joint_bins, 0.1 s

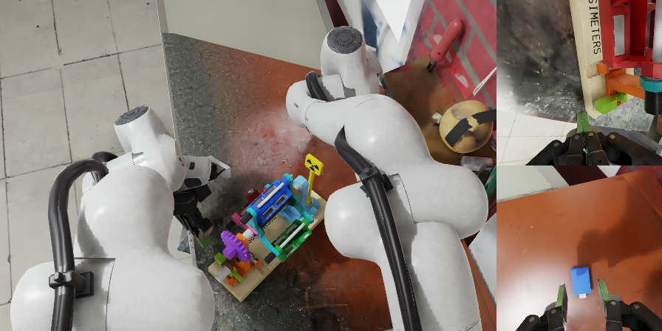R joints 1 52 -13 -79 3 143 32, 779 -366 53, 21 -16 -97, -62 -78 0, 43. L joints -20 33 7 -105 -26 115 63, 510 29 58, -42 -25 -88, -75 -45 48, 1. Camera 2 62 1208, 50 -13 -86, -25 -97 0

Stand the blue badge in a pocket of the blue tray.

127 131 128 131 128 129 128 127 128 128 128 128 128 128 128 4
